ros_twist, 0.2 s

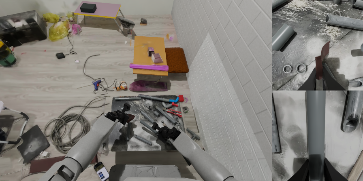R 385 -105 61, 23 33 -91, 83 -55 1, 21. L 497 131 115, 34 -40 -85, -59 -79 13, 9. Base. Camera 160 58 1083, 50 1 -86, 1 -100 0

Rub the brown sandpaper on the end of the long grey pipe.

right_twist: {linear: {x: 0.002, y: -0.001, z: -0.001}, angular: {x: 0.00, y: 0.00, z: 0.00}}
right_gripper: {position: 0.000}
left_twist: {linear: {x: 0.003, y: -0.001, z: 0.003}, angular: {x: 0.00, y: 0.00, z: 0.00}}
left_gripper: {position: 0.000}
cmd_vel: {linear: {x: 0.000, y: 0.000}, angular: {z: 0.00}}
